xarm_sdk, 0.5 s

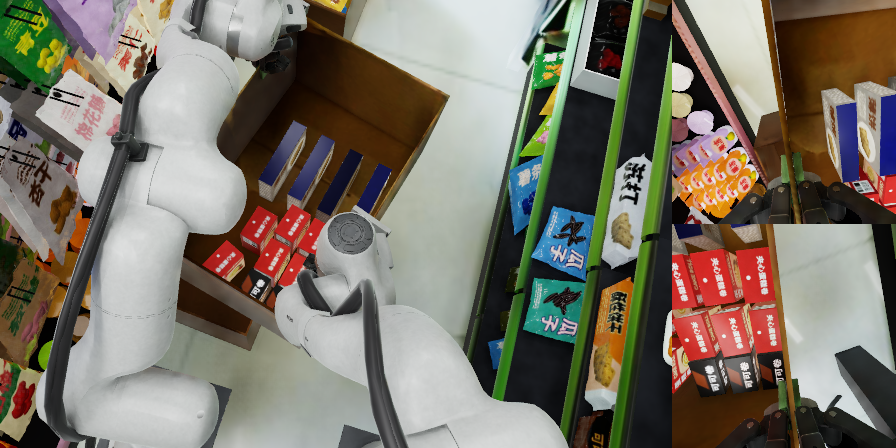R 315 -16 553, 0 0 -100, -24 -97 0, 5. L 724 265 549, -1 0 -100, -24 -97 0, 5. Camera 11 -3 1818, 32 1 -95, 28 -96 8
right.set_servo_cartesian([315.4, -16.2, 553.4, 179.9, 0.1, -14.0])
right.set_gripper_position(51)
left.set_servo_cartesian([724.4, 264.8, 548.6, 179.9, 0.8, -14.1])
left.set_gripper_position(50)

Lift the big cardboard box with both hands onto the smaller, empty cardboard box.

right.set_servo_cartesian([303.9, 47.0, 542.0, 179.8, 0.5, -17.0])
right.set_gripper_position(0)
left.set_servo_cartesian([729.5, 304.7, 538.0, 180.3, 0.2, -17.1])
left.set_gripper_position(0)
